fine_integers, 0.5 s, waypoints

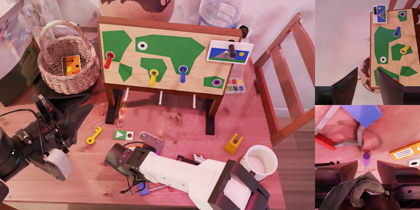R 293 -9 33, 49 -23 -84, 44 90 1, 36. L 277 129 399, 72 -69 -6, -9 -1 -100, 29. Camera 0 4 849, 52 -3 -85, -1 -100 3
29346,-924,3304,5876,25071,-1563,3601,27660,12864,39896,-8500,17958,-17388,2914

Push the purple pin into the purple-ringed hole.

30443,-1538,1298,5800,25077,-1630,3762,27669,12852,39919,-8491,17953,-17392,3036
